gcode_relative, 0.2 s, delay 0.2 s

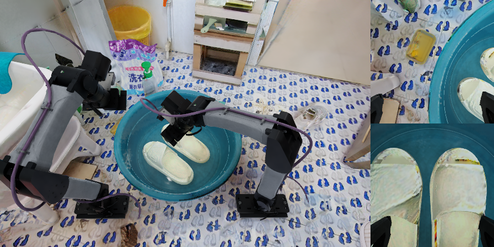R 243 35 172, 27 33 -91, 79 -61 2, 82. L 278 258 298, 44 2 -90, 2 -100 -1, 90. Camera -193 2 855, 57 -2 -82, -1 -100 1

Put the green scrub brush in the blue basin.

T1 G91 G1 X16.7 Y-21.5 Z9.7 A-0.1 B-0.1 C2.2 S83.3
